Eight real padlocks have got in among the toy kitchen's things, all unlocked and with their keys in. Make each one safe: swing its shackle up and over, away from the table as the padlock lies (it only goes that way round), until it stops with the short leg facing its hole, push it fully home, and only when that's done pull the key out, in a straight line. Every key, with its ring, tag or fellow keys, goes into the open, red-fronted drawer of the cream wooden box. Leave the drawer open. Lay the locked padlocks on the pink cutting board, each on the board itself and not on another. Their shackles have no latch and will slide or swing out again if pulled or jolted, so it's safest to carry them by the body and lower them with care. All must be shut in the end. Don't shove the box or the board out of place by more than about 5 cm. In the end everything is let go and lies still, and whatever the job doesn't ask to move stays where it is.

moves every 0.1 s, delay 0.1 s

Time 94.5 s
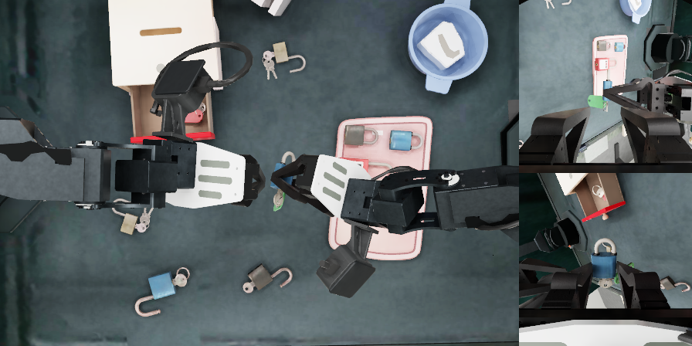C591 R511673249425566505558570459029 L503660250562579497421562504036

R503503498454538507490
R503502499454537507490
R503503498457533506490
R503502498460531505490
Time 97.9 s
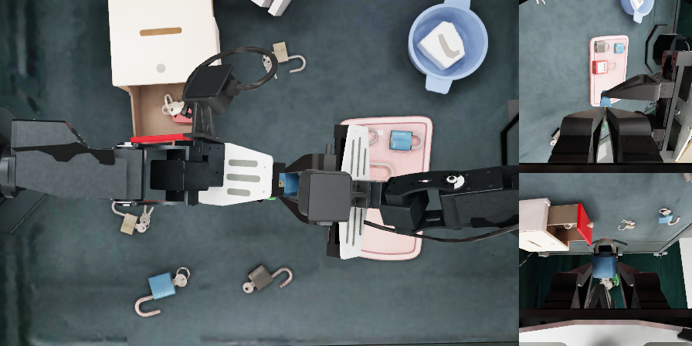C591 R511674248421562503495499400029 L509666250562579497422562503001

L482479501
L483478501
L489484501
L495489501
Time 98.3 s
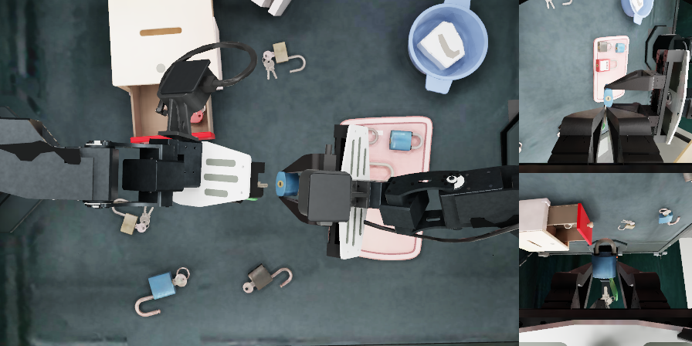C591 R511674248421562503495499400029 L503661250561579497421561503001

L498494500
L499494500
L500493500
L499493500
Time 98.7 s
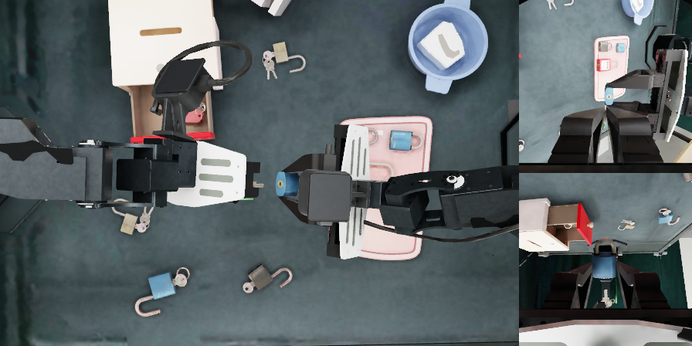C591 R511674248421562503495499400029 L503660250561579497421561503001

L500495500
L500496500
hold
hold
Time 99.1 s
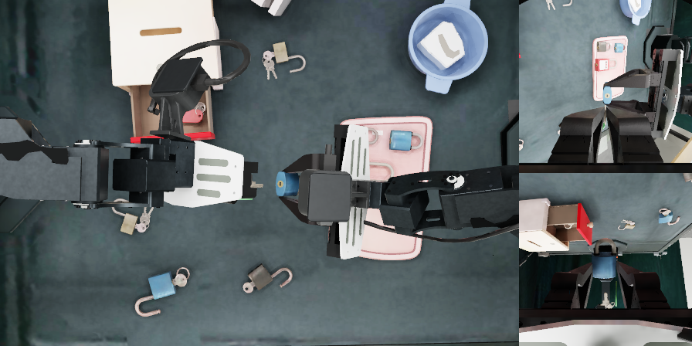C591 R511674248421562503495499400029 L502659250562579497421562503001

hold
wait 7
R503508502500501496490 L497505506500499502500
R505515503500503492490 L494508511501499503500
R513530503500505481490 L485516524502497507500
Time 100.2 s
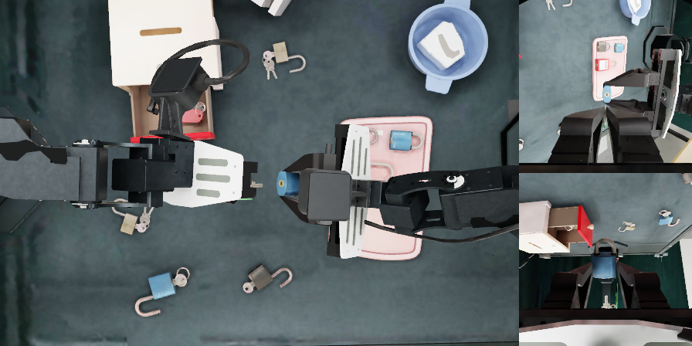C591 R513676248424565504493499400029 L502659251561579497421561503001

R519541502500506474490 L477524534502496512500
R528546495498505467490 L468530542502494515500
R534546490497503464490 L462534544501494517500
R539542482494500464490 L459535540500494518500
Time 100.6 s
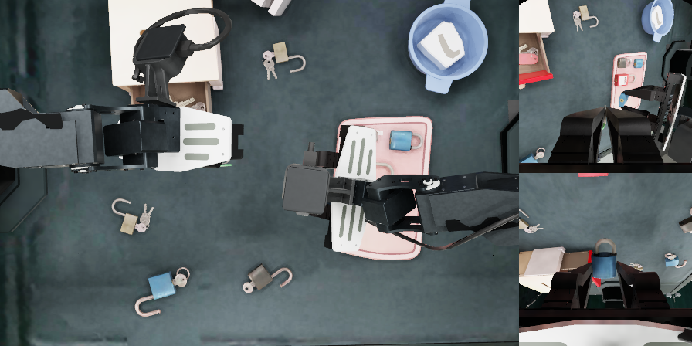C591 R521690249449586509487502401029 L494666262551586502414551500001

R540536477493499465490 L458537537499495518500
R536531477492498470490 L463540527498496515500
R531528478493497474490 L468541521497496512500
R520524484495498483490 L478545512498498508500
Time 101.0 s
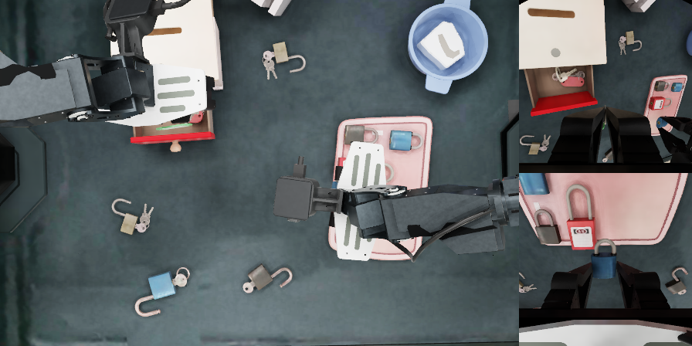C591 R535703243488599502489501401029 L482677274534594503406534495001

R511522489496498490490 L486547507499499505500
R504520494498498496490 L491548502499499504500
R502519497 L493546500499499503500
R503517499 L493539500499500503500
